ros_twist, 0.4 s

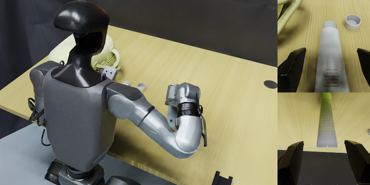R 230 -219 139, 60 10 -79, -19 98 -2, 53. L 268 75 70, 87 3 -50, 3 -100 -1, 67. Camera -469 -449 818, 66 37 -65, 49 -87 0

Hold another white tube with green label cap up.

right_twist: {linear: {x: 0.069, y: 0.023, z: -0.107}, angular: {x: 0.06, y: -0.08, z: -0.02}}
right_gripper: {position: 0.054}
left_twist: {linear: {x: 0.000, y: 0.000, z: 0.000}, angular: {x: 0.00, y: 0.00, z: 0.00}}
left_gripper: {position: 0.069}
